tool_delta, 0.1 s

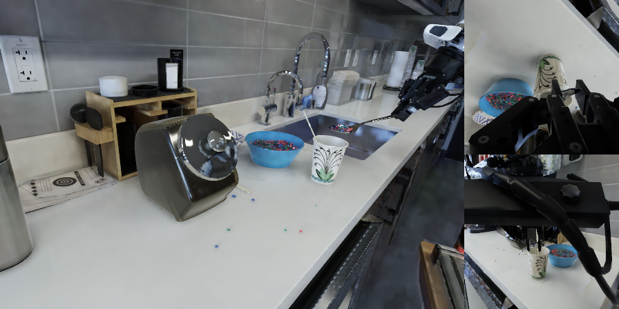R 424 149 670, -51 86 0, 1 0 -100, 22. Camera 342, 3 39 92, 100 -7 0

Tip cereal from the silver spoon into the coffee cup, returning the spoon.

R501498501500501500478
